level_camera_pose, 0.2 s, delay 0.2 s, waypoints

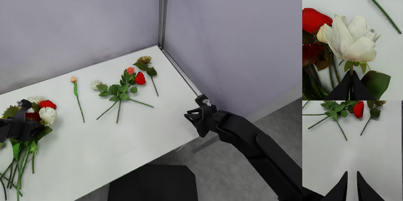R 148 476 209, -54 64 54, 71 0 71, 16. L -453 541 179, 14 91 38, 95 -2 -30, 5. Base. Camera 607, 1 87 50, 100 -1 0
R537619302446564554571500571016 L387635295514591538595498470005 B500500500

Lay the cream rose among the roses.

R537619302445563554570501571016 L386634295513592538595499470000
